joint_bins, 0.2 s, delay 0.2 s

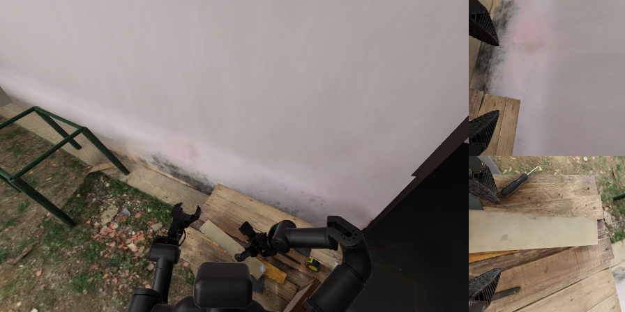R joints -115 -47 135 -127 -107 22 -19, 367 -62 104, 24 44 -86, 80 -59 -8, 95. L joints -2 10 2 -119 8 42 -5, 594 237 154, 95 -11 -28, -12 -99 -1, 95. Camera -63 -33 1232, 70 2 -71, 5 -100 2

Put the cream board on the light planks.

130 130 127 129 127 127 127 255 128 128 128 128 128 128 128 255
